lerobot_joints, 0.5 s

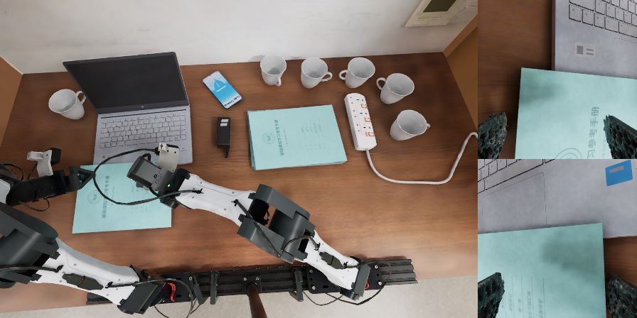R joints 61 138 106 -22 13 65, 321 260 38, 47 40 -79, -1 -89 -46, 84. L joints 51 123 86 -53 35 43, 321 495 45, 46 -37 -80, 3 -90 44, 83. Camera 66 25 789, 36 -2 -93, -6 -100 -1
{"right_j1.pos": 61.1, "right_j2.pos": 138.0, "right_j3.pos": 106.2, "right_j4.pos": -21.9, "right_j5.pos": 12.7, "right_j6.pos": 65.2, "right_grip.pos": 92, "left_j1.pos": 51.1, "left_j2.pos": 123.2, "left_j3.pos": 85.8, "left_j4.pos": -53.3, "left_j5.pos": 35.4, "left_j6.pos": 43.3, "left_grip.pos": 92}

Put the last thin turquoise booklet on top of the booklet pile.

{"right_j1.pos": 61.1, "right_j2.pos": 138.5, "right_j3.pos": 106.5, "right_j4.pos": -22.2, "right_j5.pos": 12.8, "right_j6.pos": 65.1, "right_grip.pos": 92, "left_j1.pos": 51.1, "left_j2.pos": 124.2, "left_j3.pos": 85.2, "left_j4.pos": -53.2, "left_j5.pos": 35.2, "left_j6.pos": 43.3, "left_grip.pos": 93}
